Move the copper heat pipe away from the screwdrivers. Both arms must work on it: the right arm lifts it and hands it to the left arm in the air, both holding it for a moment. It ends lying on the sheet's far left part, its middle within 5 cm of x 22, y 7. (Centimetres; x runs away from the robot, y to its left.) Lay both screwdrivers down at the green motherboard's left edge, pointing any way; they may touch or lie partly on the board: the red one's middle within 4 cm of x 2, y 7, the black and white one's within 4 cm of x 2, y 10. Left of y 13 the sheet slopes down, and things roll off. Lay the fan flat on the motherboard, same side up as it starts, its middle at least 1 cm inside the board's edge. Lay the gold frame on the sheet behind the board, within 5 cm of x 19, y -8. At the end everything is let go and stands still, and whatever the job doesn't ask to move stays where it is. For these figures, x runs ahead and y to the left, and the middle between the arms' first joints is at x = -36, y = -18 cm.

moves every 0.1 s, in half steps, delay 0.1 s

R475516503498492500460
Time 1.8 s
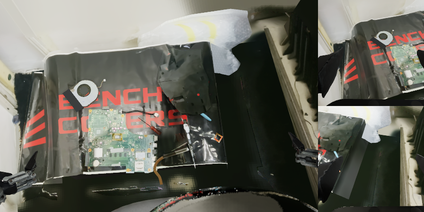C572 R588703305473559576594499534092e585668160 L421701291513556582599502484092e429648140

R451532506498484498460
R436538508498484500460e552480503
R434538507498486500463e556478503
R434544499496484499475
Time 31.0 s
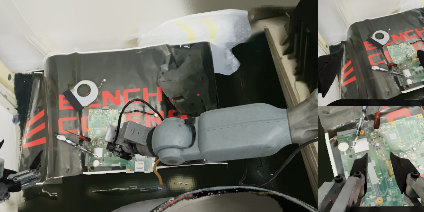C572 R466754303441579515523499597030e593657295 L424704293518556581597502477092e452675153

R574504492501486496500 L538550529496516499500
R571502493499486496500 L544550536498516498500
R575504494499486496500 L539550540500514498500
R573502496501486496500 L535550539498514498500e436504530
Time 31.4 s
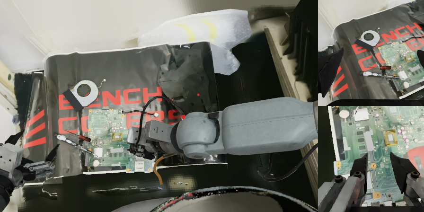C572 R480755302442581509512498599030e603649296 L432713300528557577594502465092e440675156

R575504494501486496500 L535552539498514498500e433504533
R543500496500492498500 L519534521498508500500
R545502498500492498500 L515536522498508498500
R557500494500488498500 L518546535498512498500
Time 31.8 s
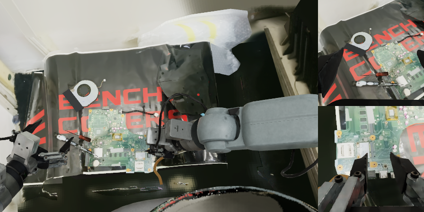C572 R492756301443582504504498600030e610642294 L438721307535557574590502456092e432678163

R579504498501488496500 L521556543498514500500
R565502495501486496500e539480477 L517558543498514500500
R555502495499486496500e531486480 L514558544498514498500
R545500496498488498500 L508560543496512499500
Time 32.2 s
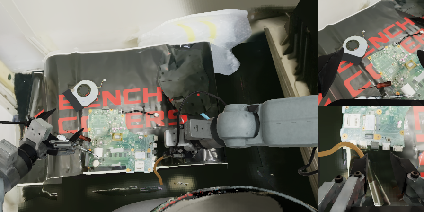C572 R505757299445583498494498600030e617637291 L444730316544557569584502445092e425683174

R528500504500494498500 L501540524496504499500
R524502503501494496500 L497538526498506500500
R522500499501488496500 L497548536498512500500
R526500501501486496500 L494556548498512500500
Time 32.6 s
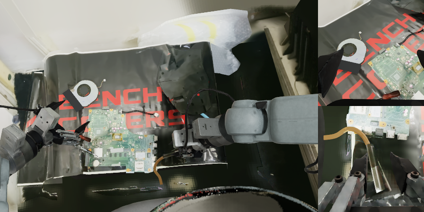C572 R510757298447584494487499599030e619635290 L446737324550558564578502437092e421686186

R518500502500492498500 L489540525
R514502502500492498500 L485542524496504499500
R514502500500488498500 L485550538498510500500
R514500504501488496500 L482552548498508500500
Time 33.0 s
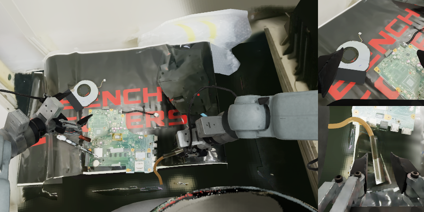C572 R513757298449585490480499598030e619633291 L447745332556558559571501430092e417688199

R510498501500492498500 L480542526
R506498501500492498500 L479536519498500500500
R506500499500492498500 L483534518498504498500
R504500503500494498500 L481532522498502500500
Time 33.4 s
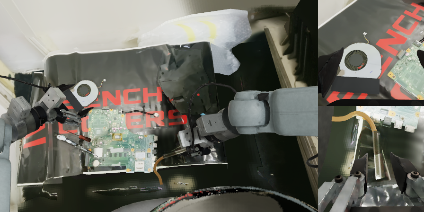C572 R515757298451586487474499596030e618632292 L447751339561558554566501425092e416689211

R504500501500494498500 L480530515498498500500
L483524510500498498500
R502500500500496500500e502504498 L481522508
R504500501 L481520508498496500500
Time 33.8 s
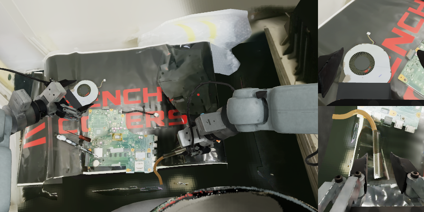C572 R515757298452587486470499595030e617631293 L447755343563558551563501422092e416689219

R502500500500498500500 L483518504
R504500501 L481514506500496500500
R504500499500496498500 L481516504
L481516506
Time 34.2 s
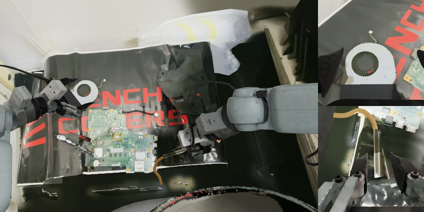C572 R515757298452587485469499595030e617631293 L447756345564559549561500421092e416689222

L482514502500496500500
L482510498
L480508497500492500500
L480510495500492500500
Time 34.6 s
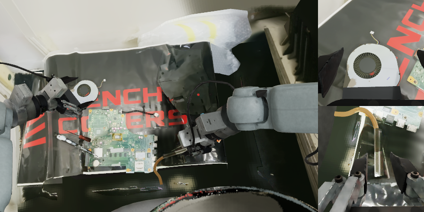C572 R516757298453587485468499595030e617631293 L447757346565559549560500420092e416689224

L480508495500492500500
L480508497500492500500
L486506496
L492504497
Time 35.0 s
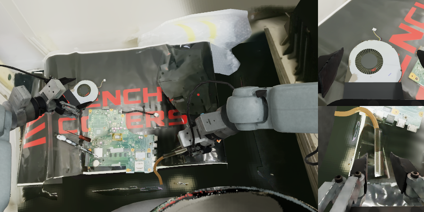C572 R516757298453587485468499595030e617631293 L445758346563559550562500422092e415688223

L494502497
hold
hold
hold
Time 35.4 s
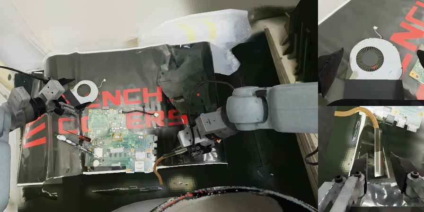C572 R516757298453587485468499595030e617631293 L444758345563559551563500422092e415688223

hold
L498514502
L496526503
R498518500500498500500 L497532506
R498538502 L497532506
R501542496 L499526504
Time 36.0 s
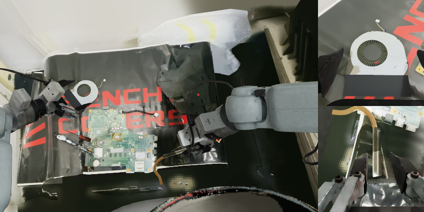C572 R515759299453587485467499594030e616632293 L443763346563559551563500422092e416688225

R505534495498500500500 L500520502
R505524495 L502514502502502498500
R504518497 L502510502
R503512494498500502471 L502508500500500500468
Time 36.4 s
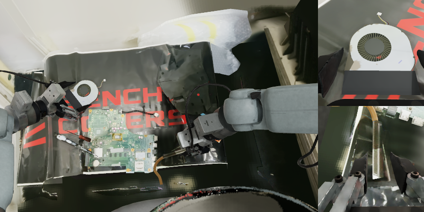C572 R515764299453587484467499594030e614635294 L443767346563558551563500422092e417689227

R501508494498500502471 L504502501500500500468
R503506494498500500480 L502502500500500500475
R503506494498500500488 L502504500498500500477
R503494494498500500488 L502492500498500500477
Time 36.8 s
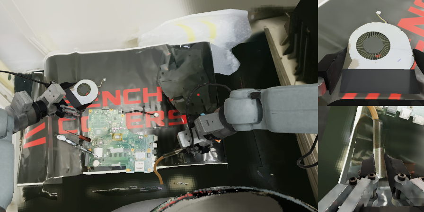C572 R515765299452586484467500594014e614636294 L443767346563558551563500422084e417689227

R503482494500500500487 L502480498500500500477
R499456504 L507454493
R496438512e526478487 L509432491
R494456511e520488488 L508450497
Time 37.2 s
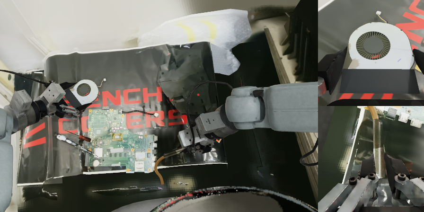C572 R516760299453587483467500594014e615633294 L444762345563559550563499422084e416689224

R496482503 L504478503
R501498496 L500496500
hold
L500496502
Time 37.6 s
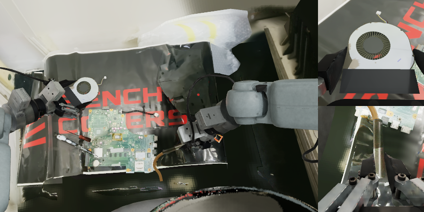C572 R515756300452586483467500594014e617632292 L445758345563558551563500422084e416689220

L498496502
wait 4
L509498491500484500490
L519496480500468500490
L541498463500466498490
L545490464502466498490
L543488465502466500490
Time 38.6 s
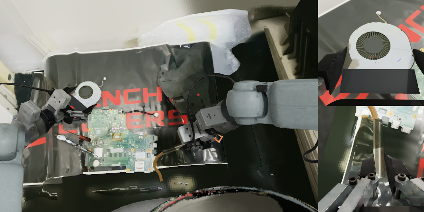C572 R515756300452586483467500594014e618632292 L448758340550559563578500438084e422692206

L541488463500466500490
L541488463500464498490
L539488465502464498490
L541492463502466500490
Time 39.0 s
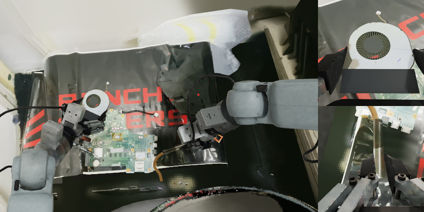C572 R515756300452586483467500594014e618632292 L455757333531559574592500461084e438694189

L539496463500464500490e567488438
L541502463500464498490e557484447
L543510463500466498490
L538524469500466498490
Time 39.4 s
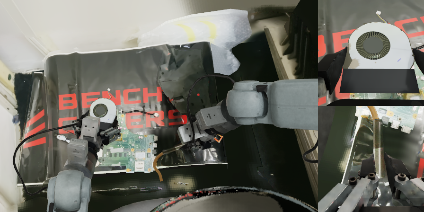C572 R515756300452586483467500594014e618632292 L461757326510559580599501487084e452692177

Re498500502 L524518483500480498490e522494489
Re498500502 L513512492e464500499
L507518491500486502490
Re498502502 L515516492500486500490e508500501
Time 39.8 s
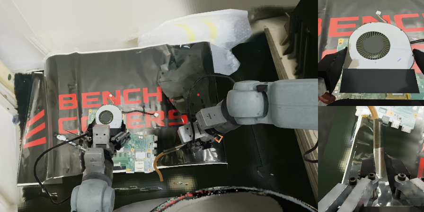C572 R515756300452586483467500594014e618632292 L463760323498558581600501502084e458691174

Re498502502 L521512491e480500501
Re498502502 Le461502503
Re498502502 L504498503e467502506
Re498502502 L504498503e469502506
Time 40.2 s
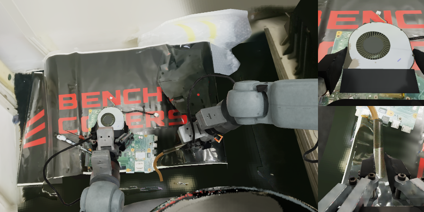C572 R515756300452586483467500594014e618632292 L465762322495559581600500507084e456691175

L504510501500486500490
Re498502502 L502510498500486500490e498506512
Re498502502 L510508497e466504512
Re498502500 L496502499e452502512
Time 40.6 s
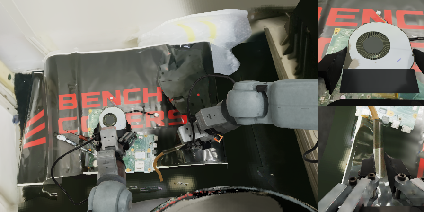C572 R515756300452586483467500594014e618632292 L466762322490559580599500513084e455692176

Re498502500 Le458502511
Re498502500 L502504498e458500513
L499514496500484502490
Re498502500 L501512496500484500490e496508518
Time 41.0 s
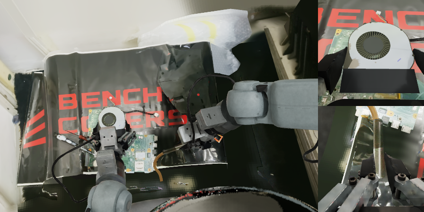C572 R515756300452586483467500594014e618632292 L465763322488558580599501515084e449692178

Re498502500 L513510496498496498490e465504520
Re498502500 L492502499e449500517
Re498502500 L498504498e455500516
L499510496498484500490
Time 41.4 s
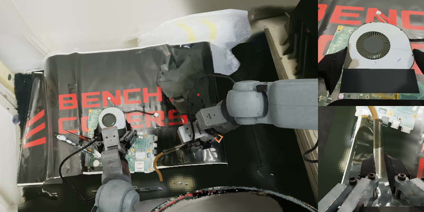C572 R515756300452586483467500594014e618632292 L466764322484558580598500519084e447693181

Re498502500 L499508496498484500490e495508522
Re498502500 L508506497498494498490e467504524
Re498502500 L492504497e451500522
Re498500502 L499504496e457498519
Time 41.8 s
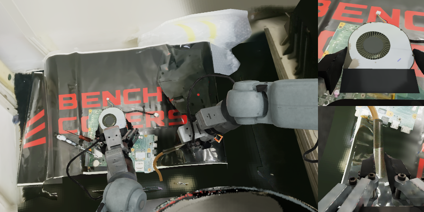C572 R515756300452586484467500594014e618632292 L466764322479558578597500526084e446694184

L497510494498484500490
L495512495498484500490
L504512497e481504522
L495508495500500502514e457500522
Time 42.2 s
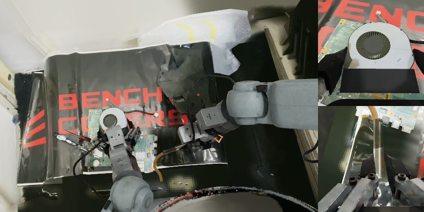C572 R515756300452586483467500594014e618632292 L466765322474559577595499532084e446695186

L497502496500500502509
L497496494498500500508
L497486494
L497472494498504502460e452492512
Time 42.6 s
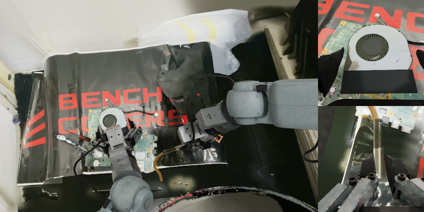C572 R515756300452586483467500594014e617632293 L466764323474558577595500532091e442695188

L497466494496508499460e440488510
R495492524500496500490 L500454502498510500460
R488486547500494500490 L504448503498510500467
R482480572502494498490 L504452503498510500479
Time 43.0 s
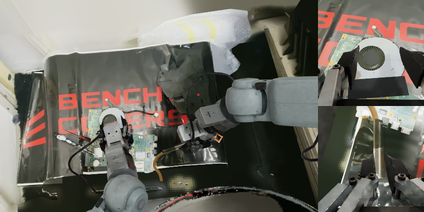C572 R515755302453586482465501594014e616631294 L467756323479559578597500526048e435693189

R482480578502494498490 L503458504498510500489
R486484563 L504472501498506500500
R488488563500498500490 L507472505498506500500
R483488564500494500490 L515472506496508499500
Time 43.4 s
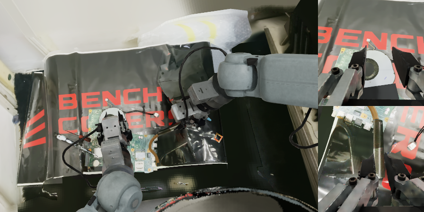C572 R511752314454586480461501592014e610630299 L468747325484559579598500520033e431692189

R483488564 L511474508498506500500
R485488565502498500490 L519482507498508500500
R483492566500496500490 L529486508496510501500
R484492562 L527488506498508500500
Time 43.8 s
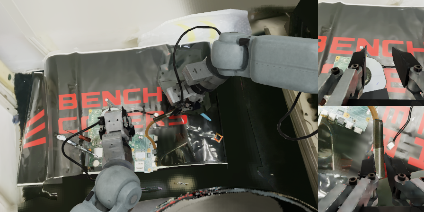C572 R508749325454586478457501590014e603630302 L472742327489560579599500514033e430692192

R484492562500498500490 L531494506498506500500e482502532
R484496560500496500490 L534500504496508499500e481502538
R482496560502496500490 L530500504496508501500
R494500533 L514506498
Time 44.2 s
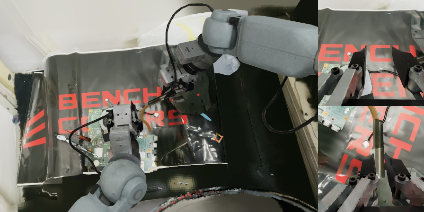C572 R504748337455586477454500589014e594631306 L478739330493560580600500509033e429694196

R494502527 L515508496498504500500
R493504525498498500490 L515508496e476496525
R491502525 L515508496496504501500e474496531
R493502523 L510508497
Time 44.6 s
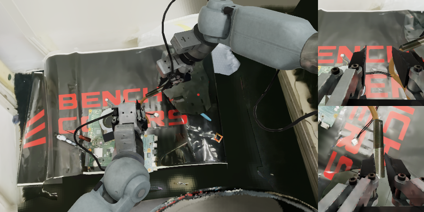C572 R502748343455586476453500588014e588632308 L482738331496560580600499506033e429694199

R496502518 L507510495
R496502512 L505512493
R497502510500498500490 L505510493498502502500e473492521
R497502510 L503510492e469490524
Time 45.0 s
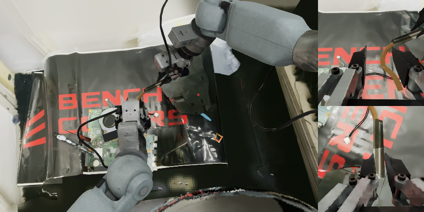C572 R501747346456586476452500588014e585633308 L484738332496561579600499505033e429694202

R497502510 L501510494
R499502510 L503512492496502501500
R497502506 L501512492
L497512490
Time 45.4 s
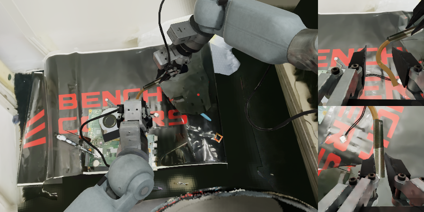C572 R500747349456586476452500588014e583634309 L485738333497560580600500504033e427694205

L497512490e478492511
L497512490e478492511
L493510491
L495508491
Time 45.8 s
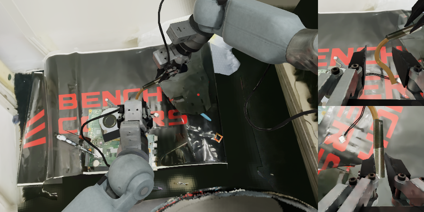C572 R500748349456586476452500588014e582634309 L485739332497561579600500503033e425693206

L497506496
hold
hold
hold
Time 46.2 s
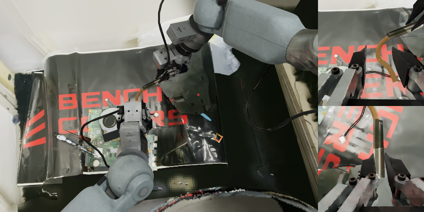C572 R500748349456586476452500588014e582634309 L485739332497562579600500504033e424693206

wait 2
L499516504
L499530508
L497534508
L499518506
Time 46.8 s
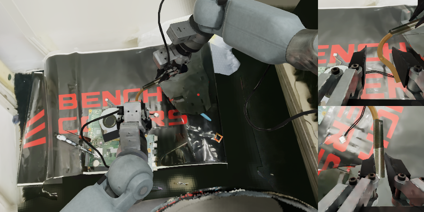C572 R500748349456586476452500588014e582634309 L485743332497562579600500504033e424693207

L501514506
L503512506
L503514506
L503512506
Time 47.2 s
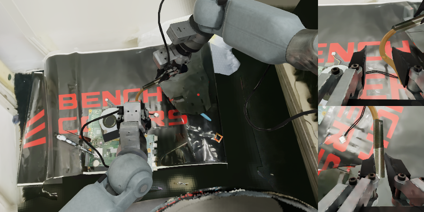C572 R500748349456586476452500588014e582634309 L484746334497562579600500504033e424693208

L503508504
L501508504
L503508504e497500510
L503508506
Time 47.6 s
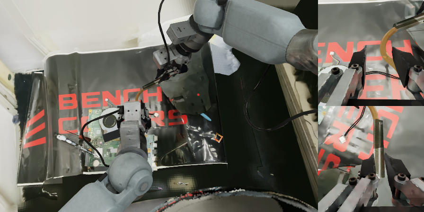C572 R500748349456586476452500588014e582634309 L484748335497562579600500504033e425693208

L500508502500500500467
L500504500500500500467
L498504500500500502477
R505500505 L498504498500500502491
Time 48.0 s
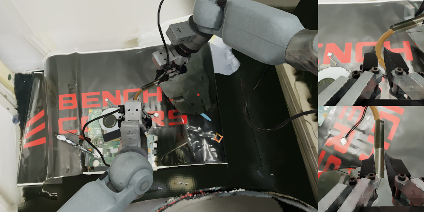C572 R499748348455586475452500587014e582634309 L485749335497561579600500504010e424693210

R503500504 L498504498498500500491
R503500504 L498504498498500500491
R503500504 L498504498
R503500504 L498504498
